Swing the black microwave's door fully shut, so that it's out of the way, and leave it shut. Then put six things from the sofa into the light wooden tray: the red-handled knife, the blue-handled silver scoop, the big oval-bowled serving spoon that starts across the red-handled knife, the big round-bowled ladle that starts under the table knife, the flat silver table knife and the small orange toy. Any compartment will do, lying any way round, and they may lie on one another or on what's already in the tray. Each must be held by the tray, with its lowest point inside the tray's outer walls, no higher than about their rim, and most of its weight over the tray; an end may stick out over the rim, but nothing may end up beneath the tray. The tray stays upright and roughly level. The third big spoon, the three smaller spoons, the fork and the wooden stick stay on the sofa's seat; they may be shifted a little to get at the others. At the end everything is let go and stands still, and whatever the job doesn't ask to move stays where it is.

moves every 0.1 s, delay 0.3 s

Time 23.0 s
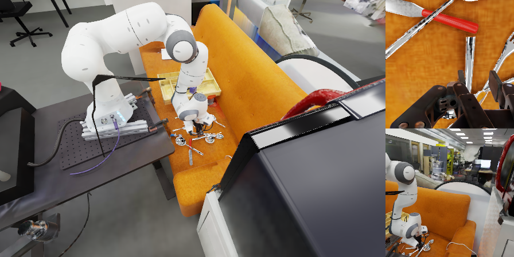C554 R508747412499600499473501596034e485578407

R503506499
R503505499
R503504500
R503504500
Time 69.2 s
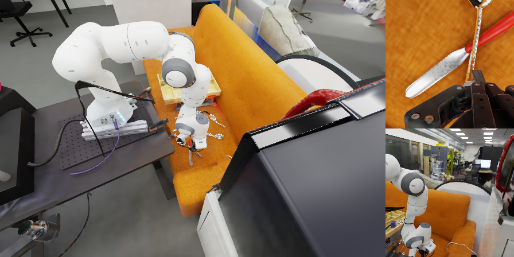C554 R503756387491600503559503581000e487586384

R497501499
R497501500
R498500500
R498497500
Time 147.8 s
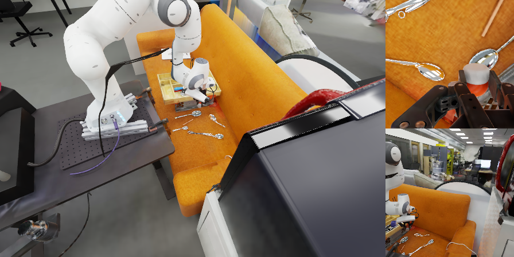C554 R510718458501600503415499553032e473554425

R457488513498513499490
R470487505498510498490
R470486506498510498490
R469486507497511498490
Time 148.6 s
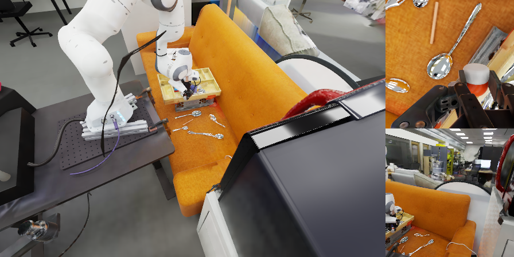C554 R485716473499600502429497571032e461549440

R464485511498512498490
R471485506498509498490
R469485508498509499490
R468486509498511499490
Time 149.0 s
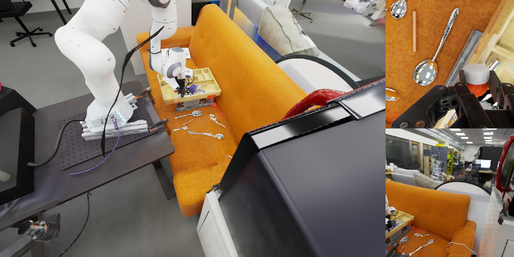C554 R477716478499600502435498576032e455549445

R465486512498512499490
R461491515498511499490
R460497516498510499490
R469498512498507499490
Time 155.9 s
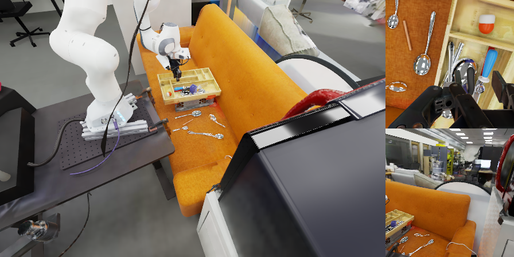C554 R470689490500600501452500588042e436527442

R500504500
R500503500
hold
hold
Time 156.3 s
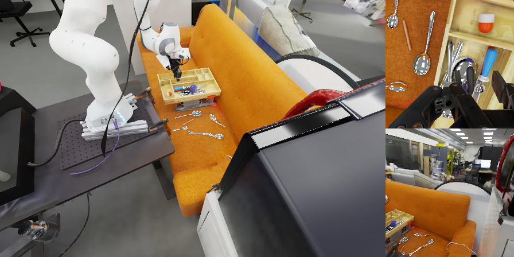C554 R470689490500600501452500588042e436527442

hold
hold
hold
hold
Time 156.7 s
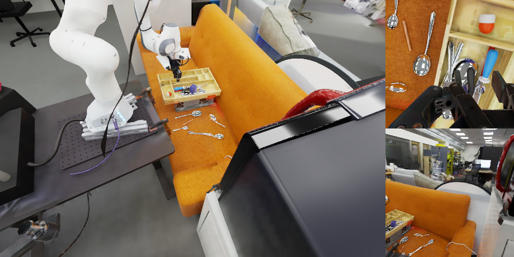C554 R470690490500600500452500588042e437528443

hold
hold
hold
hold
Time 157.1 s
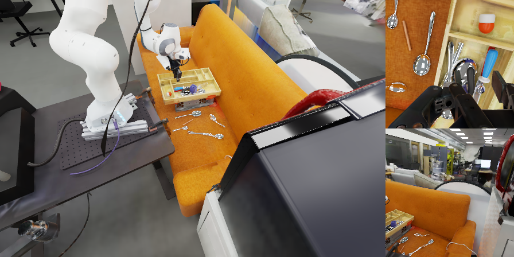C554 R470690490500600500452500588042e437528443

hold
hold
hold
hold
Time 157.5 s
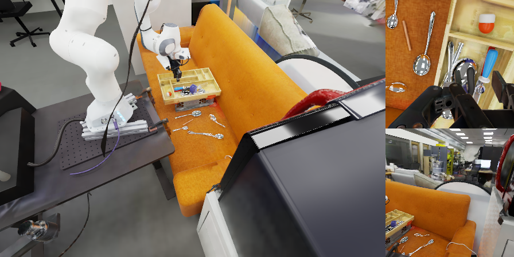C554 R470690490500600500452500588042e437528443

hold
hold
hold
hold
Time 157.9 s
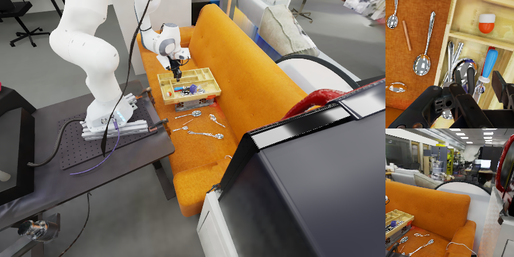C554 R470690490500600500452500588042e437528443

done
